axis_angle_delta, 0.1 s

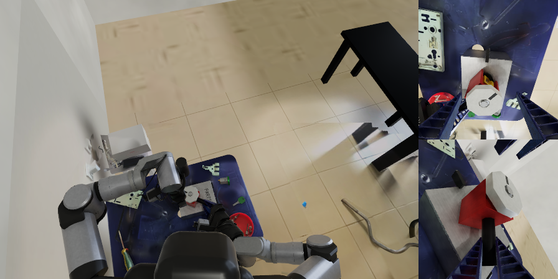R 349 -28 131, 69 59 -42, 66 -27 71, 20. L 368 76 206, 0 -1 -100, 92 39 0, 84. Camera 73 -40 1272, 46 0 -89, 1 -100 1

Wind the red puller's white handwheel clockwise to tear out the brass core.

right gripper: 0.0
left position: 0.4 -2.4 -0.7; rotation: 0.84 -0.02 0.54 0.2; gripper: 8.4
